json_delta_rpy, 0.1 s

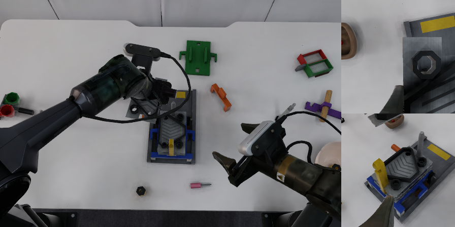R 180 -143 250, 57 57 -59, 68 -73 -6, 93. L 332 57 211, 35 -11 -93, -23 -97 3, 79. Camera -1 1 858, 38 0 -92, -1 -100 0

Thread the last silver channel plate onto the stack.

{"left": {"position": {"x": -6.6, "y": -9.4, "z": -2.8}, "rotation": {"roll": 0.2, "pitch": -0.3, "yaw": 1.2}, "grip": 0.39}}
